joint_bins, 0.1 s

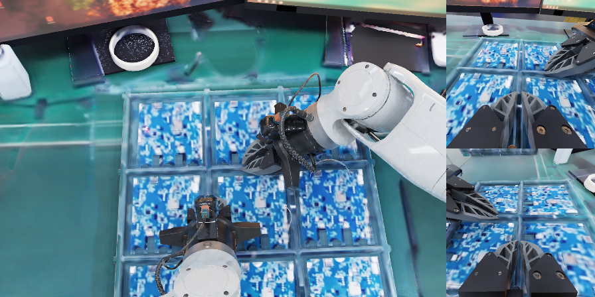R joints -39 -53 22 -72 24 12 59, 445 -44 28, -4 68 -73, 100 1 -4, 6. L joints 87 -67 -35 -114 -52 23 69, 381 26 28, 77 -2 -64, 2 -100 4, 6. Camera 121 17 792, 42 -2 -91, -5 -100 0

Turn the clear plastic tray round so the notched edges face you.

128 128 128 128 128 128 128 0 128 128 128 128 128 128 128 0
